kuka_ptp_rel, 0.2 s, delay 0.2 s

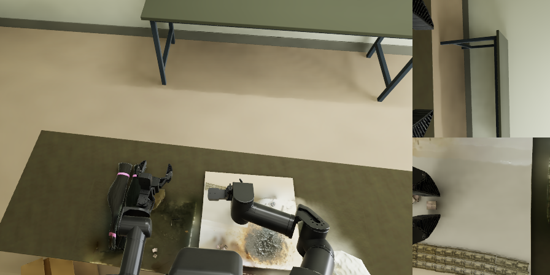R joints -49 -30 80 -98 16 69 64, 404 -135 42, 0 0 -100, 100 -7 0, 26. L joints -2 10 -4 -91 7 12 -4, 594 224 148, 96 -14 -26, -15 -99 -1, 105. Camera 27 4 1374, 50 0 -87, 0 -100 1

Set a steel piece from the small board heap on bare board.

R: PTP_REL {A1 0.29, A2 0.22, A3 -0.10, A4 0.65, A5 -0.02, A6 -0.46, A7 -0.32}
R: GRIP(25.0)
